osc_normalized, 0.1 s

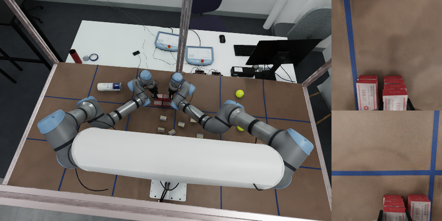R 688 50 65, 0 15 -99, -100 -1 0, 38. L 688 165 63, 0 -26 -97, 100 -1 0, 38. Camera -162 29 1573, 43 3 -90, 9 -100 1

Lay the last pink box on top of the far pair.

[0.000, 0.000, 0.000, 0.000, 0.000, 0.000, -0.21, 0.001, -0.002, 0.000, 0.003, -0.005, 0.000, -0.22]
